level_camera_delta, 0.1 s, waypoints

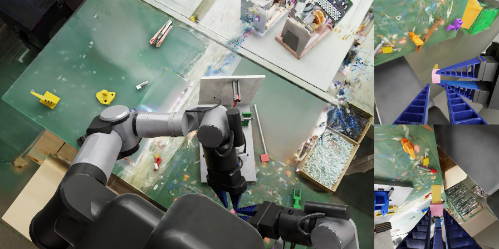R 145 940 -8, -68 73 10, -59 -46 -66, 22. L 131 924 15, 25 68 -69, 77 -58 -29, 29. Camera 1130, 0 96 28, 100 0 0

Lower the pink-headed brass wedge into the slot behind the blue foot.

R500500500500500500478 L502509492500500500501
